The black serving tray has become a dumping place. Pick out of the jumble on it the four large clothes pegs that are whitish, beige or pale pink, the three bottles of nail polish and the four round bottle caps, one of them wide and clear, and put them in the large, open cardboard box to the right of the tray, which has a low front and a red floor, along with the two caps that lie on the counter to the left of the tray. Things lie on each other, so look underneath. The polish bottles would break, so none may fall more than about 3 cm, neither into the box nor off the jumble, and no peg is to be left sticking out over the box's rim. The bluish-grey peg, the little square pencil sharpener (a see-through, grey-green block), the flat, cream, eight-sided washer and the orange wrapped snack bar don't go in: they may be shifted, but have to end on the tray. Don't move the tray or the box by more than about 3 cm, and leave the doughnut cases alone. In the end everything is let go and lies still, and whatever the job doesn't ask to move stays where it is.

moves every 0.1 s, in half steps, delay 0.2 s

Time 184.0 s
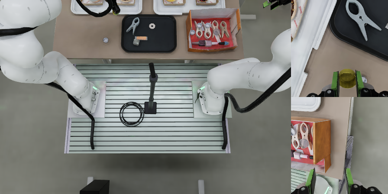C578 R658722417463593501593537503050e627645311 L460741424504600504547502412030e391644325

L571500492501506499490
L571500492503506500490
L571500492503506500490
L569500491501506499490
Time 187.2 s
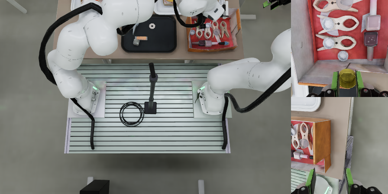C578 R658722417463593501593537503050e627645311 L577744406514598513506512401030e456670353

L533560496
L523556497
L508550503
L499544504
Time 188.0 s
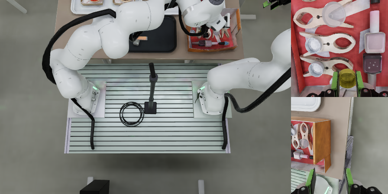C578 R658722417463593501593537503050e627645311 L584764405513598513504513401030e464681355

L501516501
L501512501
L501514501
L501516501
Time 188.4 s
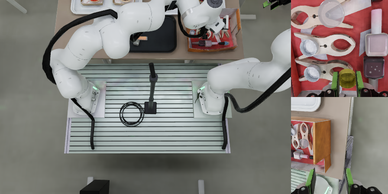C578 R658722417463593501593537503050e627645311 L584768405513598513504513401030e464682356

L501514501
L501506501
hold
hold
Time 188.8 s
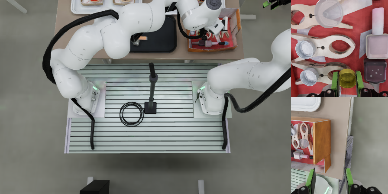C578 R658722417463593501593537503050e627645311 L584770405513598513504513401030e465682356

hold
hold
hold
hold
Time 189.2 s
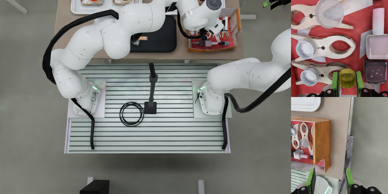C578 R658722417463593501593537503050e627645311 L584770405513598514504513401030e465682356

hold
L500500500501502499517
L500498500501502499517
L497498500500500500517
L499498501500500500510
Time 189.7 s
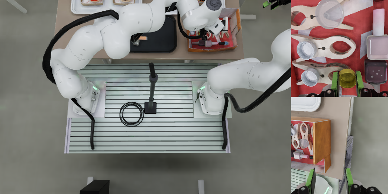C578 R658722417463593501593537503050e627645311 L584770405513598514504514401037e465682356

L500452500
L501406499
L486376497
L473388495497498503500
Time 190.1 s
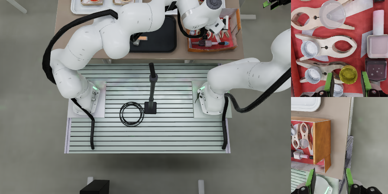C578 R658722417463593501593537503050e627645311 L584761406514598515504514401047e463679355

L455434497496496501500
L441464496496496501500
L435480496497496500500
L435488496499494499500
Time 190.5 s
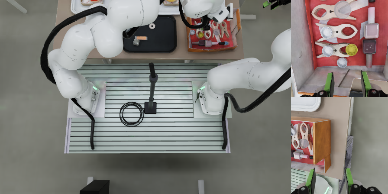C578 R658722417463593501593537503050e627645311 L575743405511598513506513401047e456670353

L431496495497494500500
L428504495496494499500
L429502496496494499500
L428500495497496500500
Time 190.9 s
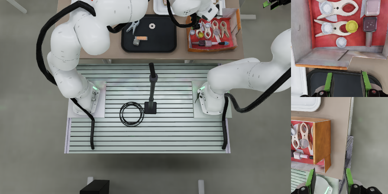C578 R658722417463593501593537503050e627645311 L561742405511599512511511401047e445660350

L429500493497496500500
L431500495497494500500
L429502496497494500500
L431502495497494500500
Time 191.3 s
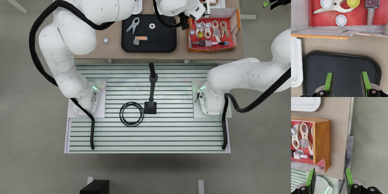C578 R658722417463593501593537503050e627645311 L546741404509599510515509402047e434653346

L431502495
L429500496499496499500
L431500495497494500500
L431500495497494500500
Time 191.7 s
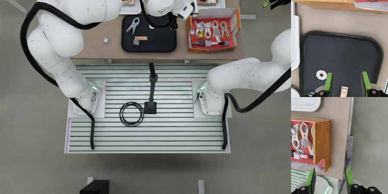C578 R658722417463593501593537503050e627645311 L532742404508599509519507402047e424648341

L431500495497494500500
L428500495499494501500
L429500496499496501500
L431502495497496500500
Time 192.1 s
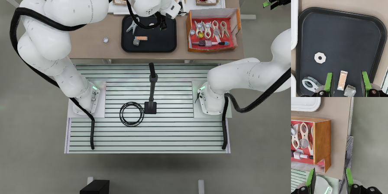C578 R658722417463593501593537503050e627645311 L517741403507599508524506403047e414645336

L429502496497494500500
L429500496497494500500
L431498495499494501500
L428500495499494501500
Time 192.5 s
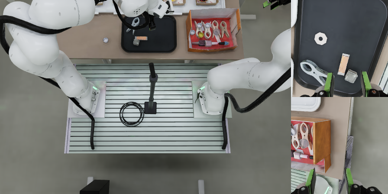C578 R658722417463593501593537503050e627645311 L502741403506600506528504404047e404643331

L428500495499496501500
L427500496499496501500
L429500496499494501500
L428500498499494501500
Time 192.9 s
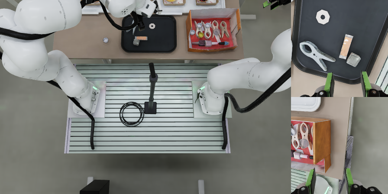C578 R658722417463593501593537503050e627645311 L487741402505600505533503406047e395643325

L428500498499496501500
L428500498499496501500
L429502496499494501500
L429504496499494501500e472512457
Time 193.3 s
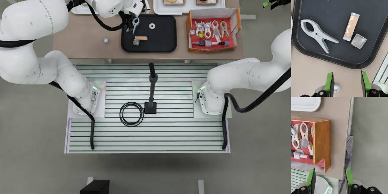C578 R658722417463593501593537503050e627645311 L472741401504600503537502407047e387645318

L429504496499494501500e475514457
L429512496499494501500
L434522495499494501500
L434526498500494503500
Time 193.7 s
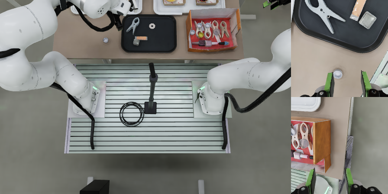C578 R658722417463593501593537503050e627645311 L458742401503600502542501409047e381647310

L441530499500496503500
L452532499499496501500
L463532500
L470524501500498500500
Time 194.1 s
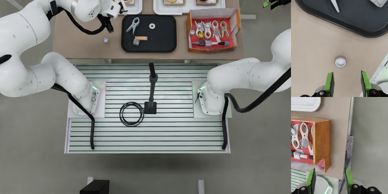C578 R658722417463593501593537503050e627645311 L445749400501600500546500411047e378649306

L476518501
L482516501501498501500
L486514500
L487512501
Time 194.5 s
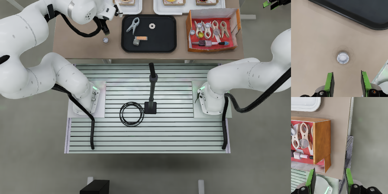C578 R658722417463593501593537503050e627645311 L440753400500600499547499412047e377650305

L487510501500498500500
L487510501
L490510501
L490510501
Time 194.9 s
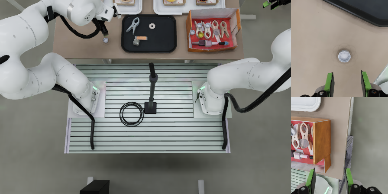C578 R658722417463593501593537503050e627645311 L438755400500600499548499412047e378650304

L493506501
L497502503
hold
hold
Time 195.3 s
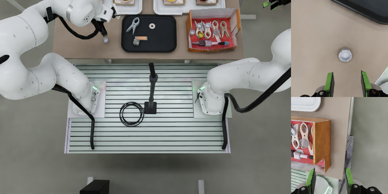C578 R658722417463593501593537503050e627645311 L437757400500600499548499412047e378650305

L499530501
L499558501
L500572503
L501544504
L500530503
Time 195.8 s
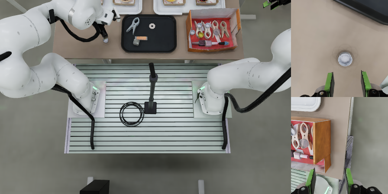C578 R658722417463593501593537503050e627645311 L437766400500600499548499412047e380648308

L499530501
L499534501
L500526503
L500518503
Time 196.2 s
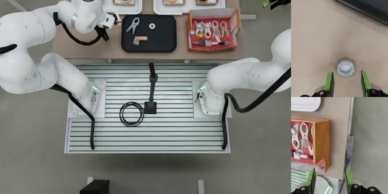C578 R658722417463593501593537503050e627645311 L437773400500600499548499412047e383646312

L499518501
L499516501
L499514501
L500514503
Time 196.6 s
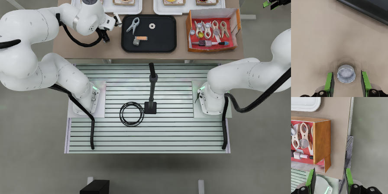C578 R658722417463593501593537503050e627645311 L437776400500600499548499412047e385645315

L500514503
L500508500
L500502500
hold
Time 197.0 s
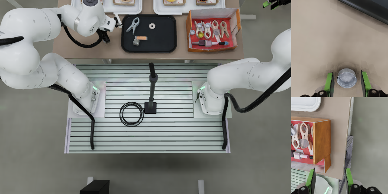C578 R658722417463593501593537503050e627645311 L437778400500600499548499412047e387645317

hold
L500500500500498500460
L500500500500498500460
L500500500500500500460
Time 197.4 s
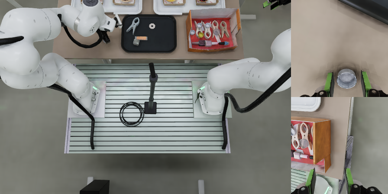C578 R658722417463593501593537503050e627645311 L437778400500600499548499412044e387645317

L500500500500500500466
L500500500500500500470
L500500500500500500470
L500482500500500500470
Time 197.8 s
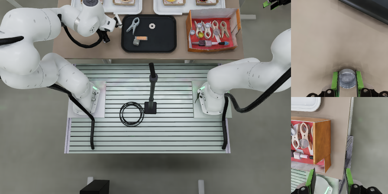C578 R658722417463593501593537503050e627645311 L437778400500600499548499412030e386645317

L500464500
L499426499
L500406497
L514392497
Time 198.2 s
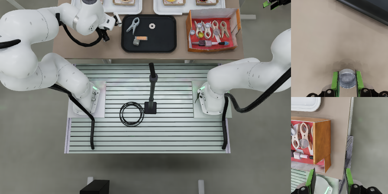C578 R658722417463593501593537503050e627645311 L437771400500600500548500412030e383647312

L528392498
L540420498
L538444499
L523480497
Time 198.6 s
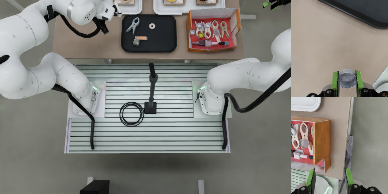C578 R658722417463593501593537503050e627645311 L441749401500600500548500412030e378650305

L507494499
hold
hold
hold
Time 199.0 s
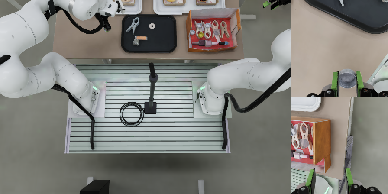C578 R658722417463593501593537503050e627645311 L444747401500600500548500412030e378649306

hold
L531492500501500499490
L559484501504500496490
L578482502
L571488504503498497490
L569488505503498497490
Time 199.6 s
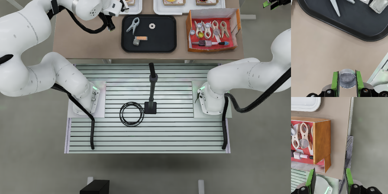C578 R658722417463593501593537503050e627645311 L454744400502600502548500412030e380648308

L571490501504498496490
L572492502504500496490
L572496505
L573498504503498497490
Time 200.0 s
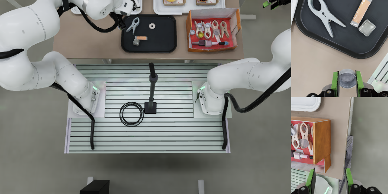C578 R658722417463593501593537503050e627645311 L468742401505600505549502413030e385646314

L573500504503498497490
L572500502504498496490
L572500502504498496490
L575500502
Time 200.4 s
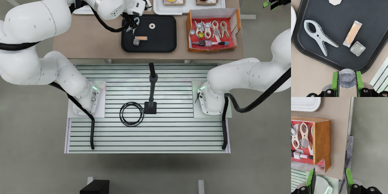C578 R658722417463593501593537503050e627645311 L483741402507600507550503413030e393644320

L572502502503500497490
L572502505504500496490
L572502502504500496490
L572500502503498497490
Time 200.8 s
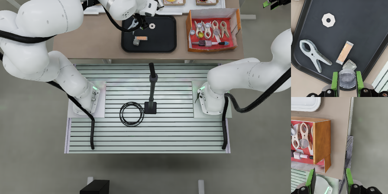C578 R658722417463593501593537503050e627645311 L498741402510599510550504413030e401643326

L572500505504498499490
L572500505506500497490
L573500504504500496490
L572500505504498496490
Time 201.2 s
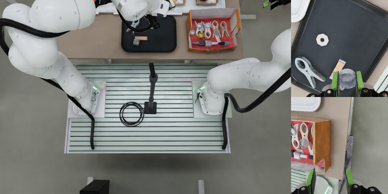C578 R658722417463593501593537503050e627645311 L513741402512598513550505414030e409644331

L572502505
L574502501504500499490
L573500504504500496490
L571500507504498496490
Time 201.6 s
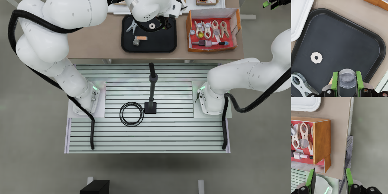C578 R658722417463593501593537503050e627645311 L528742403515598515551505414030e417645337

L571502504506498497490
L573502504
L573500504503500497490
L572500505504500496490
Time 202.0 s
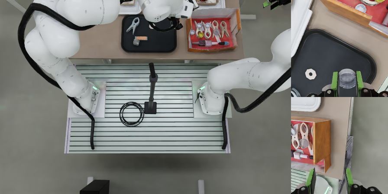C578 R658722417463593501593537503050e627645311 L543742403517597518551507415030e426649342

L571500504506498497490
L574500501506498497490
L573500504
L572500505503500497490
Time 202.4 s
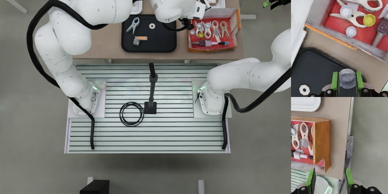C578 R658722417463593501593537503050e627645311 L558741404520596521552508415030e436654347

L572500502504498496490
L572500502506498497490
L571502504504500499490
L572504505503498497490
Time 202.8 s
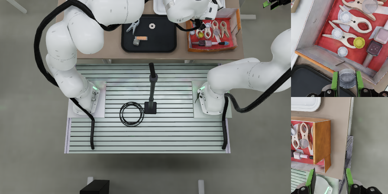C578 R658722417463593501593537503050e627645311 L572741404523594523553508415030e446661351

L573508507504498496490
L572508502506500497490
L562528501
L549546505504498499490
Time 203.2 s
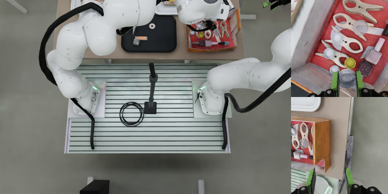C578 R658722417463593501593537503050e627645311 L587743405526593526553509416030e456670353

L544554505
L530558502
L513556502
L503552503
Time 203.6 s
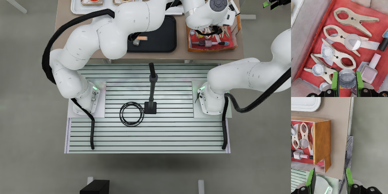C578 R658722417463593501593537503050e627645311 L596754405526593527553510416030e464680354

L503540500
L503522500
L503520500
L501520499
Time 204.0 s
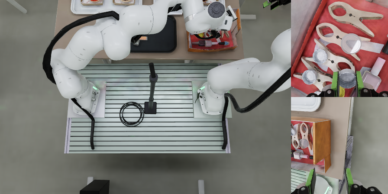C578 R658722417463593501593537503050e627645311 L596762406526593527554510416030e466683355

L503524497
L503518500
L503514500
L501514499
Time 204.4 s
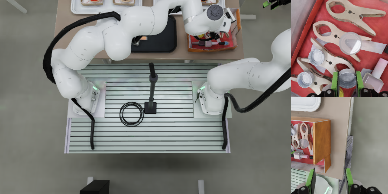C578 R658722417463593501593537503050e627645311 L596766406526593527554510416030e466684355

L501518499
L501516499
L503510500
hold
